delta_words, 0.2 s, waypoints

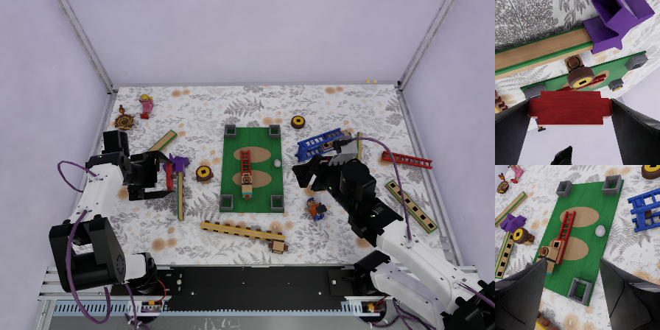R 147 755 439, -45 26 86, 85 44 31, 56. L -249 839 454, 30 88 36, -6 -36 93, 83. Camera 944, -1 86 51, 100 1 0

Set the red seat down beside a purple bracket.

R right 42 down 24 near 7 tipnear 8 cw 1 tipright 7 open 1 L left 19 down 11 near 1 tipnear 6 ccw 8 tipright 1 close 41
